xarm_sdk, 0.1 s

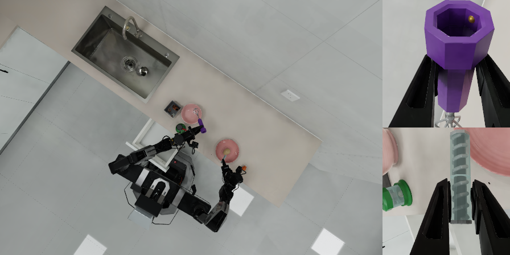R 404 -289 113, 62 48 -62, -37 -51 -77, 13. L 522 -49 223, 84 -53 -11, -31 -29 -91, 25. Camera 422 -28 1478, 5 3 -100, 49 -87 0
right.set_servo_cartesian([403.7, -289.0, 113.3, -128.6, -7.7, -45.9])
right.set_gripper_position(122)
left.set_servo_cartesian([521.6, -48.5, 222.6, -97.2, -24.2, -119.6])
left.set_gripper_position(228)

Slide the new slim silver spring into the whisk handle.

right.set_servo_cartesian([400.2, -261.1, 142.8, -125.3, 6.4, -46.9])
right.set_gripper_position(0)
left.set_servo_cartesian([489.3, -98.7, 200.4, -92.1, -36.3, -127.7])
left.set_gripper_position(0)
